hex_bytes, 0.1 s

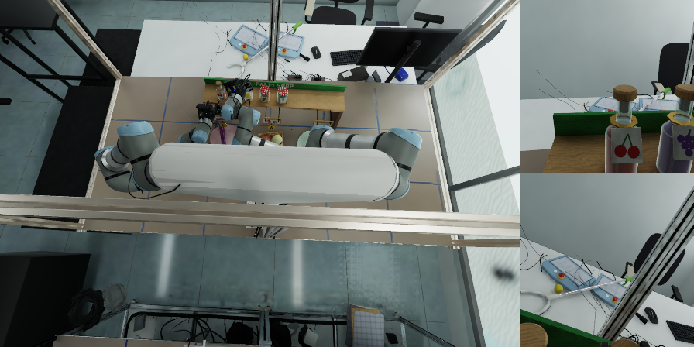R -95 1148 899, 25 39 89, 90 -44 -6, 31. L -292 1212 811, 13 32 94, 99 -1 -13, 62. Camera 1540, -1 96 29, 100 1 0

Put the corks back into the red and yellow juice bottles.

7FF7FA7FE800800800CC38008008008008008004A7
